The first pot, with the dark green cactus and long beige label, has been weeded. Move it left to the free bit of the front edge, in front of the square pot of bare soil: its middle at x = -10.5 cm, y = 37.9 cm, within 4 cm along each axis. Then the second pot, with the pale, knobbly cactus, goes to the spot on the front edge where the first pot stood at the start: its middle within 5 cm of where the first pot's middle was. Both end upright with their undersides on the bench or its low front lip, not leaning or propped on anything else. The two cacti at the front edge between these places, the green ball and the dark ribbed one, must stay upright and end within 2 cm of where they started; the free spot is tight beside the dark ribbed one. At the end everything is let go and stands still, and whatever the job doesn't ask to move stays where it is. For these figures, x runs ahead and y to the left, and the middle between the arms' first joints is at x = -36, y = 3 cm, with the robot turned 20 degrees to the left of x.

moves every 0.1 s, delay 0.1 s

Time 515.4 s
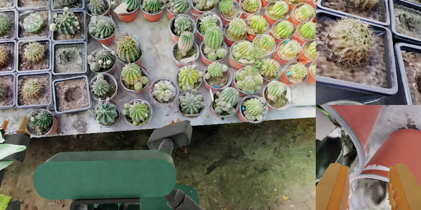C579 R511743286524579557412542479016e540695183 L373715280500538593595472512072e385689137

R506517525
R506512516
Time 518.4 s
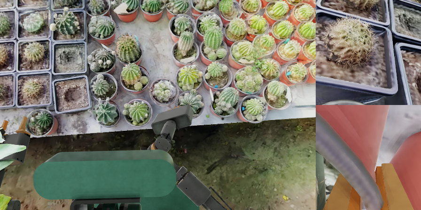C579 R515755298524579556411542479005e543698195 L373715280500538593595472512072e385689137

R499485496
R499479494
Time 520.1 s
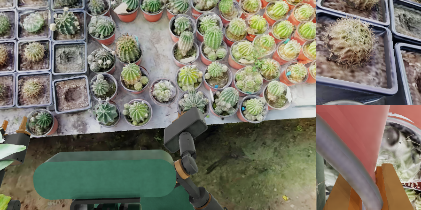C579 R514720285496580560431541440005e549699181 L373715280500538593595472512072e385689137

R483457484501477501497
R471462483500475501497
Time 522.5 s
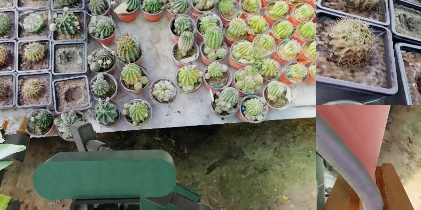C579 R417737265442579520526542413005e522684205 L373715280500538593595472512072e385689137

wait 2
R499502500
R498504501
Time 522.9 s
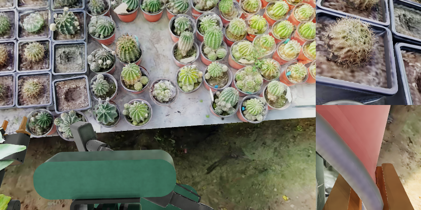C579 R417737265442579520526542413005e522684205 L373715280500538593595472512072e385689137

R497509502499501500496
R496514503
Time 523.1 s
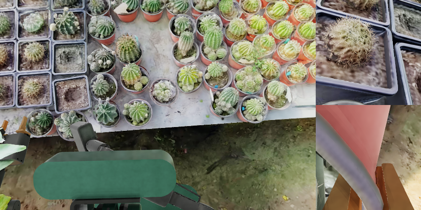C579 R416739266442579520526541413005e521683206 L373715280500538593595472512072e385689137

R495519503
R495522503
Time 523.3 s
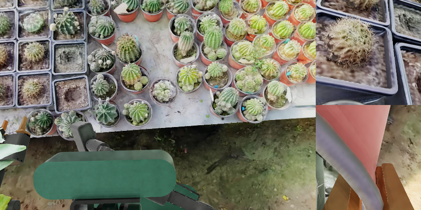C579 R415743266442579520525541412005e521682207 L373715280500538593595472512072e385689137

R497520502
R499518501
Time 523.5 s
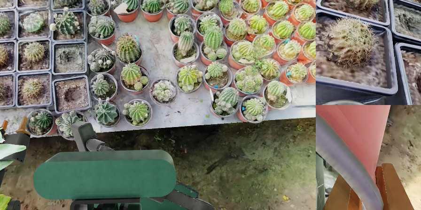C579 R414748267442579520525541412005e520681209 L373715280500538593595472512072e385689137

R500516500
R500514500
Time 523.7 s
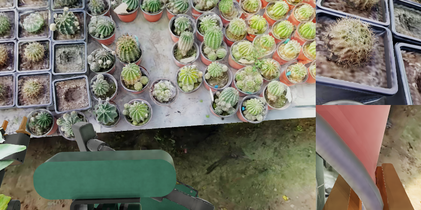C579 R414752267442579520525541412005e520681209 L373715280500538593595472512072e385689137

R500509500
R500506500
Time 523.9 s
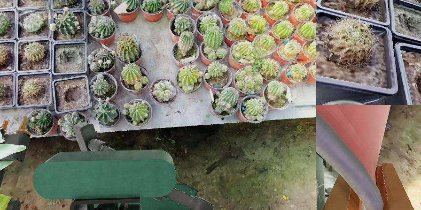C579 R414754267442579520526541412005e519681210 L373715280500538593595472512072e385689137

R500503500
hold
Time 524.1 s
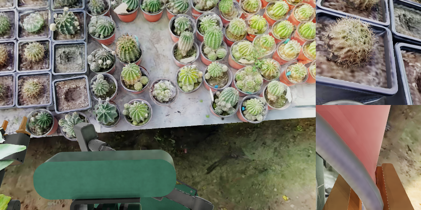C579 R414755267442579520525541412005e519680210 L373715280500538593595472512072e385689137

hold
hold
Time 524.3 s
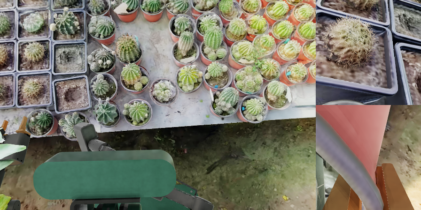C579 R414755267442579520525541412005e519680210 L373715280500538593595472512072e385689137

hold
R500501500499500500514
R500501499499500500508
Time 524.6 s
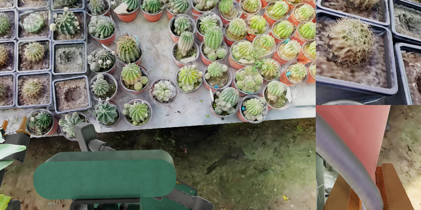C579 R414754267442579520526541413009e519680210 L373715280500538593595472512072e385689137

hold
hold
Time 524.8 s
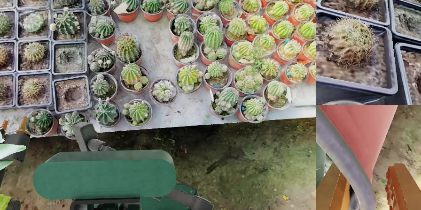C579 R414754267441579520526541413013e519680210 L373715280500538593595472512072e385689137

hold
hold
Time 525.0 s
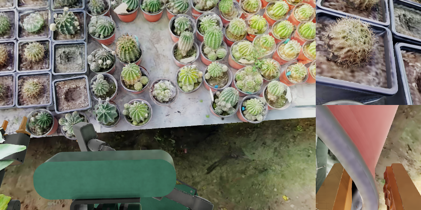C579 R414754267441579520526541413013e519680210 L373715280500538593595472512072e385689137

R503496498
R507492497
